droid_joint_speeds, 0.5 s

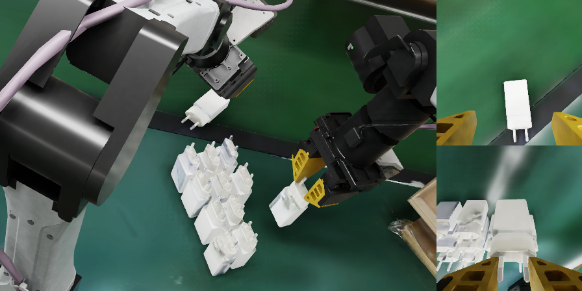R joints 18 83 68 -76 -14 81, 212 -94 140, -9 24 -97, -89 -46 -3, 21. L joints -20 97 67 -24 11 17, 398 32 123, 49 -37 -79, -64 -77 -4, 57. Camera -173 159 704, 58 -18 -79, 6 -96 27

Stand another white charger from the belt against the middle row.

[0.02, 0.01, -0.02, 0.04, 0.01, 0.01, 1.00, -0.02, 0.21, 0.13, -0.09, -0.07, -0.12, 0.38]
